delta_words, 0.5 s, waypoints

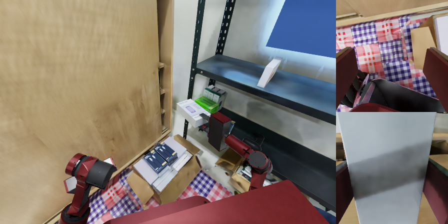R 173 476 501, -45 18 87, 9 98 -16, 52. L -303 615 273, -20 94 28, 82 0 57, 59. Base. Head -14 40. Camera 1087, 0 64 77, 100 0 0

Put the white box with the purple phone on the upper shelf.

R right 16 up 173 near 12 tipaway 1 cw 6 close 40 L right 0 open 1 B500500500 E500500
